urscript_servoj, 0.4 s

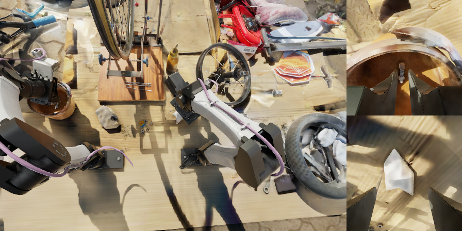R joints 32 80 49 -58 19 84, 194 -134 29, 20 -27 -94, -79 -62 1, 74. L joints 38 83 59 -52 20 53, 236 379 69, 40 -11 -91, -28 -96 -1, 16. Camera -6 0 712, 26 -13 -96, -3 -99 12
servoj([0.5659, 1.3907, 0.8515, -1.0103, 0.3400, 1.4657]) # right
rq_move(37) # right
servoj([0.6713, 1.4494, 1.0383, -0.9021, 0.3410, 0.9174]) # left
rq_move(209) # left

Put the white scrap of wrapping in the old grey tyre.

servoj([0.5659, 1.3907, 0.8501, -1.0087, 0.3426, 1.4657]) # right
servoj([0.6819, 1.4412, 1.1563, -0.9898, 0.3535, 0.9033]) # left
rq_move(212) # left
